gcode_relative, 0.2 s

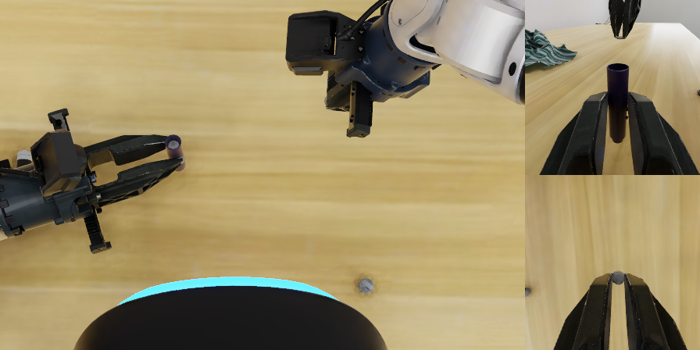R 296 -62 99, 2 36 -93, 100 -6 -1, 8. L 256 69 70, 33 -95 1, -95 -33 1, 13. Camera 0 1 842, 30 -1 -95, 1 -100 1

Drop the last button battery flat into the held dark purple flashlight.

T1 G91 G1 X-9.6 Y24.9 Z5.8 A0.0 B0.2 C0.0 S2.5
T2 G91 G1 X0.0 Y0.0 Z0.0 A0.0 B0.0 C0.0 S0.0
